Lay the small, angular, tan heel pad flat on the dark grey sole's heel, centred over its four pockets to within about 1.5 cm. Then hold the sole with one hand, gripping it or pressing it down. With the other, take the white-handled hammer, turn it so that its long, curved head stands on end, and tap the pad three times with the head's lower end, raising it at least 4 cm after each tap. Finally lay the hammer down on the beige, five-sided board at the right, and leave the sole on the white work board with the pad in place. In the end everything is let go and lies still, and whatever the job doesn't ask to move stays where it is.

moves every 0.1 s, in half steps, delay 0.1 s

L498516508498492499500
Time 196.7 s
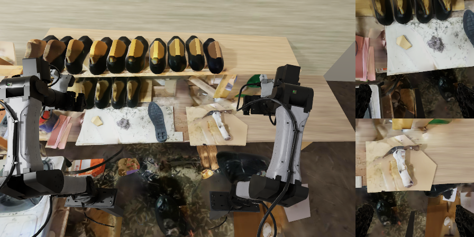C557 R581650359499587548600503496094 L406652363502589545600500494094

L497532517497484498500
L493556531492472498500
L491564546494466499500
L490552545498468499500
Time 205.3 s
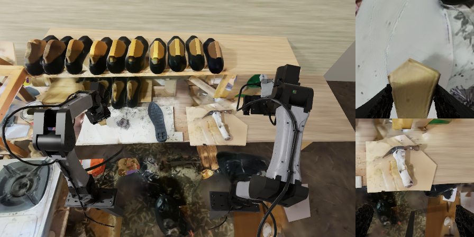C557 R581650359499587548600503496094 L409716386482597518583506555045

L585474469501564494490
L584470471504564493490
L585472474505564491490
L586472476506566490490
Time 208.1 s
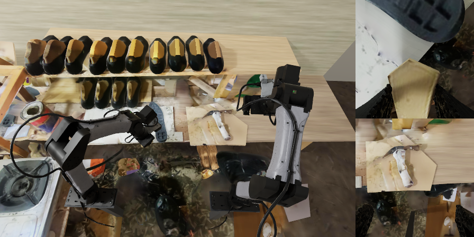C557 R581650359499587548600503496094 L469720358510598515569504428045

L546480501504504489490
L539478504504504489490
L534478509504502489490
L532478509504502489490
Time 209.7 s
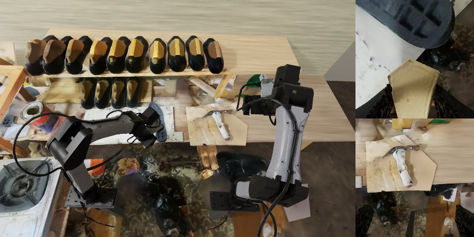C557 R581650359499587548600503496094 L472720357511598515569503428045

L526482504503504490490
L518488501501504494490
L511494497
L510494499
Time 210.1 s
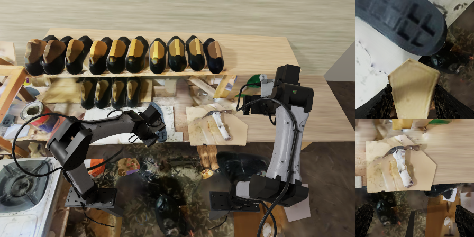C557 R581650359499587548600503496094 L474719358513598517569503427045

L508494498
L508494498
L508494498
L508494498
L508494498
L508496498
L517498503
L526500511
L541506522
L547512527
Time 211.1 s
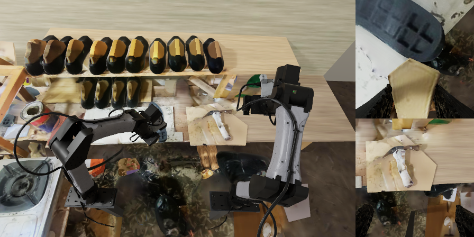C557 R581650359499587548600503496094 L477718360514597518568503427045

L550516529
L550516529
L545522526
L539530521
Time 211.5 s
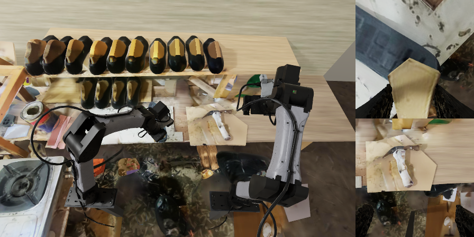C557 R581650359499587548600503496094 L485720367515597518567503426045

L523538509
L511542502
L505528499
L504522498
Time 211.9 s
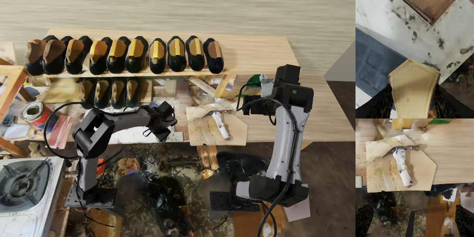C557 R581650359499587548600503496094 L488724369514597517567503426045

L504522498499498497526
L504522498499498497526
L504522498499498497523
L498522492
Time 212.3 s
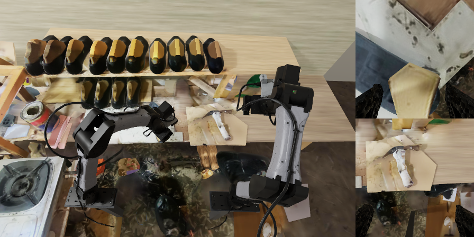C557 R581650359499587548600503496094 L489724370516597519567503426070

L494522490495498501500
L492522486494498503500
L492502486494498503500
L492484486494498503500
L491458492493494500500
L489432498491490499500
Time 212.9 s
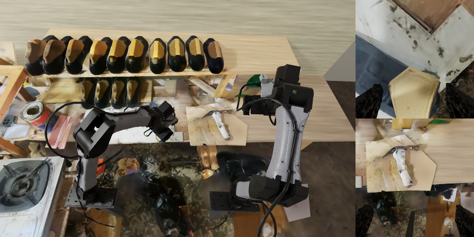C557 R581650359499587548600503496094 L490724370516597519568503427070

L485436517491478492488
L477450528488466488488
L468470535486458485484
L465476540484452484490
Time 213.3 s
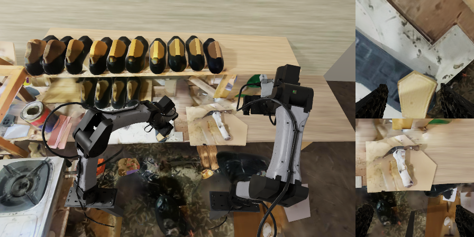C557 R581650359499587548600503496094 L490718374518596519575499433056

L473480542485452482486
L478486541485452482490
R492522509499496497500 L480494542483452481486
R484546519499492495500 L479502543482452483490
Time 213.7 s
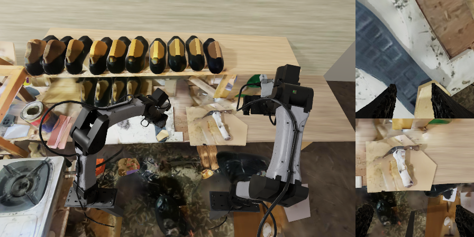C557 R581650360499588548600503496094 L486715381522595521588490453038

R478566529498490492500 L481504540484456484485
R476564537504488489500 L484500535487460483490
R482556543511490485500 L488496532489464484495
R492530537513494487500 L495494525492474486500
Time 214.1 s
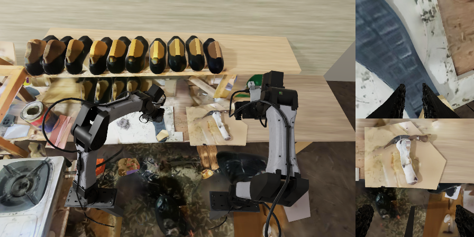C557 R576664362496591541600503503094 L483716387523595520595482473021

R493528540515496486493 L494494529494474487490
R491534543514494485493 L493496531494474487490
R484556544509492484500 L491496539493470484495
R490538536510494487500 L491496534494476487500
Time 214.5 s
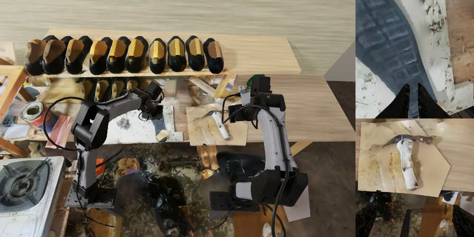C557 R572673366498591542600498509088 L483716390525595520596478486012

R492540542510494487500 L491496534494474487495
R490550548508494486500 L493496535495474485495
R482570550504490486500 L493498540495470485500
R490556541504494489500 L492498533495476488500
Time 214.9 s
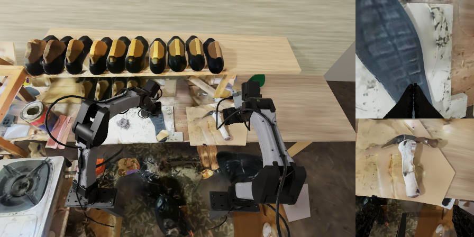C557 R569682369499590543599494514088 L481716395526594521596473498004

R491552543505494487494 L495516527497482489496
R489552547508492486494 L499536518498488492500
R482568550506488485500 L498552515498492492500
R488558540503492488500 L495552509497494494500
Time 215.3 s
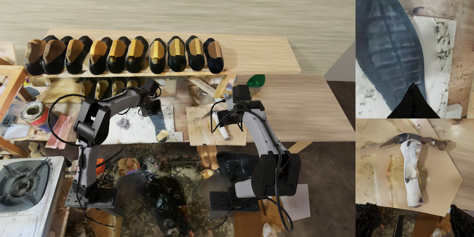C557 R566692374500591542598491519082 L481718398528593523595470506000

R496556539504494489500 L490550501495494497500
R501550542508496491500 L492538502498496496500
R501558538508496491500 L492532502
R500556532505496491500 L491534499
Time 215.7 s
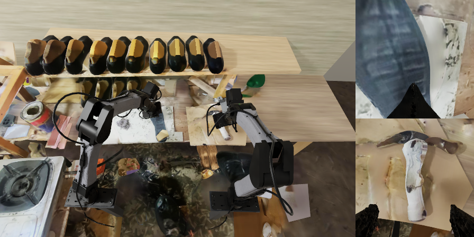C557 R564702377502591541597488522082 L482723399529593524595469508000

R501538531507496492500 L489532498
R501528531507496492500 L489532496494498499500
R504524525506498494500 L489530496494498499500
R502526520504498493500 L489528496494498499500
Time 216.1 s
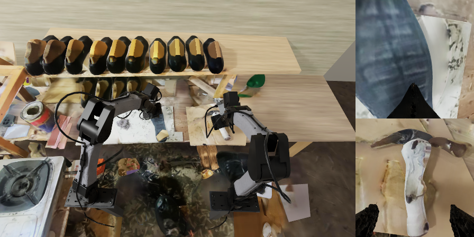C557 R564708380502591542596487523082 L482725400529593524595468508000

R504528514501498494500 L489530496494498499500
R504526514501500494500 L489532496
R504524514501500494500 L489534496
R505524512501500494500 L489538496
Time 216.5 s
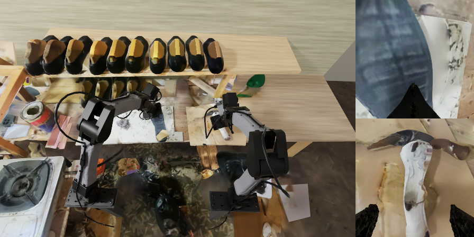C557 R564711382502591542596487524082 L482725400529592524594468508000

R506522510 L487538495
R505516508 L489538496
R505512508 L489538496
R504510505 L489538496
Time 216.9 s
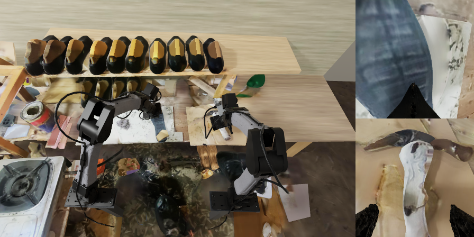C557 R564713383502590543596487524082 L482725400530592524594468508000

R505510503 L489538496
R505510503 L487538495
R505510503 L489538496
R505510503 L487538495
R505510503 L487538495
R505510503 L487538495
R505510503 L487538495
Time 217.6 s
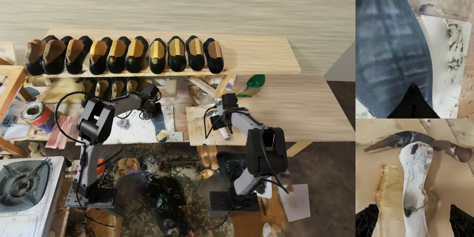C557 R564713383502590543596486523082 L482725400530592524594467508000

R503510502 L489538496
R502506501 L487538495
L489538496
L487538495
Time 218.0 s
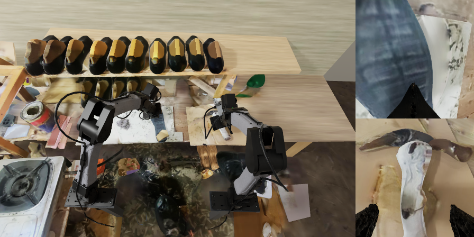C557 R564714383504590543596485523082 L482725400530592524594467508000

L487538495
R499522509 L487538495
R501542519500498500500 L487538495
R500560528500496500494 L487538495
